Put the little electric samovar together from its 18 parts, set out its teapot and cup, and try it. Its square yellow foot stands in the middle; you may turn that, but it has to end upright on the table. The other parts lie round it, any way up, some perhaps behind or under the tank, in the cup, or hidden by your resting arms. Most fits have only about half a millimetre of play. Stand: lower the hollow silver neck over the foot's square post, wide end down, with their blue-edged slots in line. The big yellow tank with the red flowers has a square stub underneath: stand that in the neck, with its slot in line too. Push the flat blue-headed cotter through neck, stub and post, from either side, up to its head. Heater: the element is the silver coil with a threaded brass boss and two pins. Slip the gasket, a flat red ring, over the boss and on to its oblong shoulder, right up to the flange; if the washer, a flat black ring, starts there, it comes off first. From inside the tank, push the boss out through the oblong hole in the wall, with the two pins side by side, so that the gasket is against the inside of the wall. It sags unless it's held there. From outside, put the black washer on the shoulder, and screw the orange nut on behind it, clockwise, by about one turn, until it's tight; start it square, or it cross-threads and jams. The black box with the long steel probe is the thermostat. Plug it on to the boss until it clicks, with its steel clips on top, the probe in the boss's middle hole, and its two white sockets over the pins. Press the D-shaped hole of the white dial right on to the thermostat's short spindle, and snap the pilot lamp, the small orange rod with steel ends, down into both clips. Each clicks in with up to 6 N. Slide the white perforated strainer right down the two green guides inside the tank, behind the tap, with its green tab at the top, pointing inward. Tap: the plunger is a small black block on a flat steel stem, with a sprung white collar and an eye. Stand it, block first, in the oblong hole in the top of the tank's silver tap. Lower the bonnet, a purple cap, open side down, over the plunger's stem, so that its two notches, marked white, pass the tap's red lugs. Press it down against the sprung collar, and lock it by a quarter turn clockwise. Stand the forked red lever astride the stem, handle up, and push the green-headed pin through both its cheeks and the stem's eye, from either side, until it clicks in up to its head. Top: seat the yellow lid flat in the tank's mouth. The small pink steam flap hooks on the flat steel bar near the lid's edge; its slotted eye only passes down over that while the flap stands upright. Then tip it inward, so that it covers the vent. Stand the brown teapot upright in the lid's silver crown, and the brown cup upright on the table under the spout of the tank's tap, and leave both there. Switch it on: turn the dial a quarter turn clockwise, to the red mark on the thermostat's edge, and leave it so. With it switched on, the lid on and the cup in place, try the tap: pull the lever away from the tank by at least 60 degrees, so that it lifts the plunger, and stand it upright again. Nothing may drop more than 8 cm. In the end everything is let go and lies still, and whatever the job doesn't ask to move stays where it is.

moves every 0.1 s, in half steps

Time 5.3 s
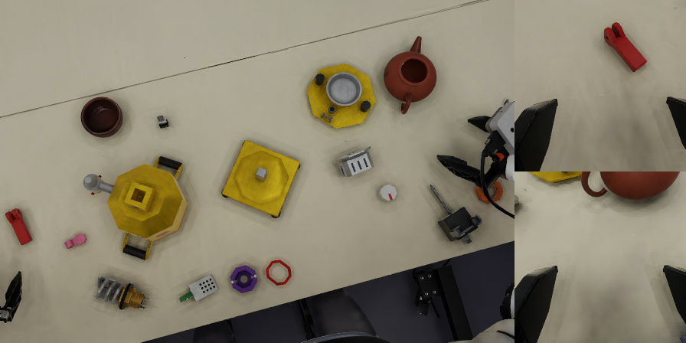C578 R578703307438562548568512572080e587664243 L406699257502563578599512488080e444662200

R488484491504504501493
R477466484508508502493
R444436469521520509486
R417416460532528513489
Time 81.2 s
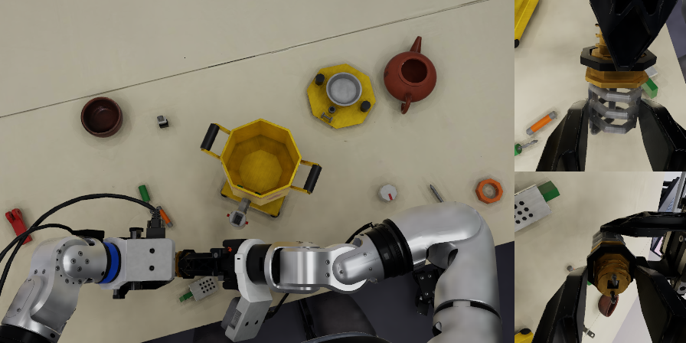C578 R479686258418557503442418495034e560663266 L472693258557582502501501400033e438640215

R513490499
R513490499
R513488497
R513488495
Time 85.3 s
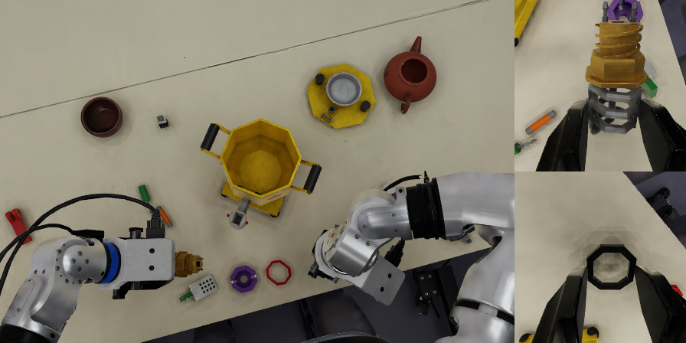C578 R528705261499600501448500415034e568644270 L472693258556583502502501400033e438640215

R501500504
hold
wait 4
R500506502
R502512502
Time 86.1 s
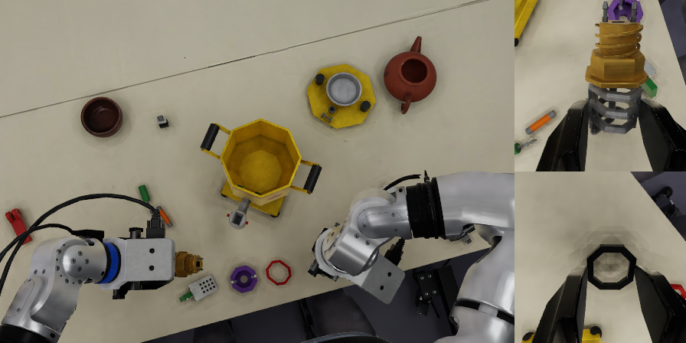C578 R528705262499600502447502415034e568644270 L472693258556583502502501400033e438640215

R500512500
R498514498
R498516498498500502490
R498516498
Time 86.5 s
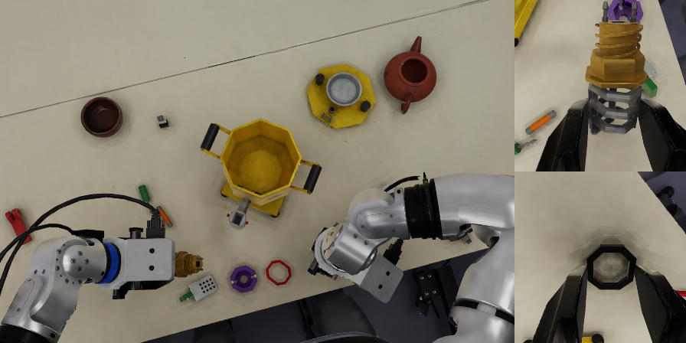C578 R528707263499600502447502415034e568645270 L472693258556583502502501400033e438640215

R498514498
R498514498
R501514496
R500500500
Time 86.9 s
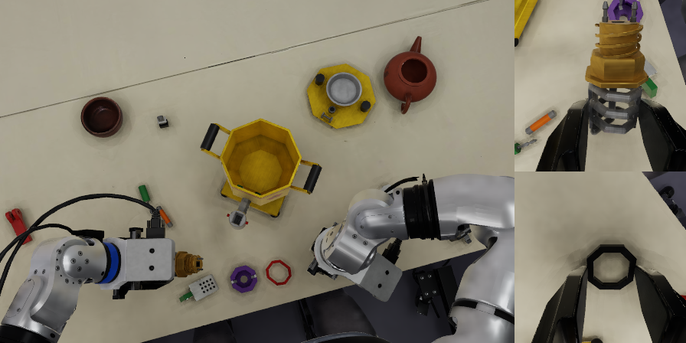C578 R528709263498600502448501415034e568646270 L472693258556583502502501400033e438640215

hold
R500498498
hold
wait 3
R500500498500500500514
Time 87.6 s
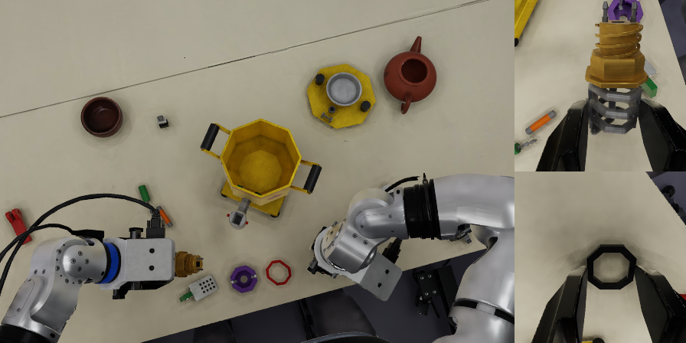C578 R528709263498600503447501415035e568646270 L472693258556583502502501400033e438640215

R500500498500500500510
R500500498500500500508
hold
hold
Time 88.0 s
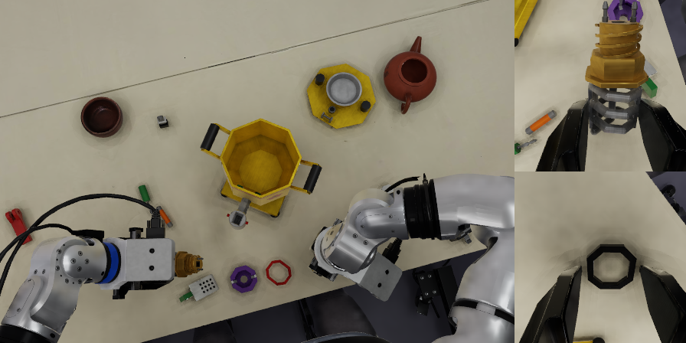C578 R528709263498600503447502415043e568646270 L472693258556583502502501400033e438640215

hold
R500492498
R500486498
R498470500
R494460499
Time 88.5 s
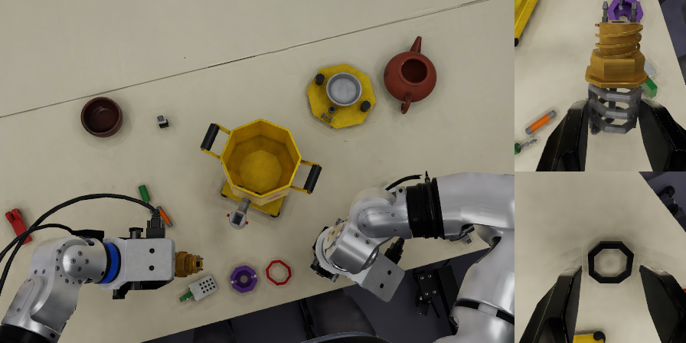C578 R528706263499600503447502415043e568644270 L472693258556583502502501400033e438640215

R474456490
R453460479
R442472476496502501500
R447484480496506499500
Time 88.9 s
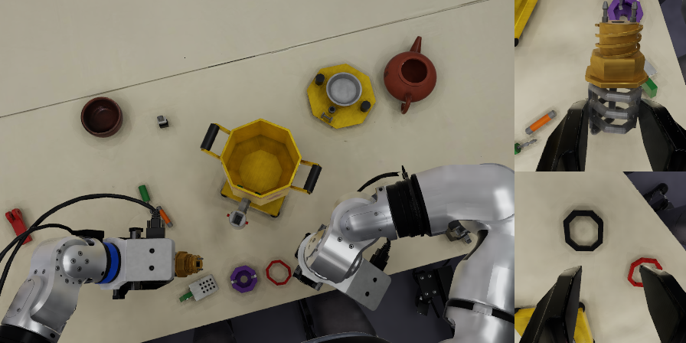C578 R521699260499600502448501414043e562641273 L472693258556583502502501400033e438640215

R456492486498508500500
R463494490500506500500
R471494493
R480496497
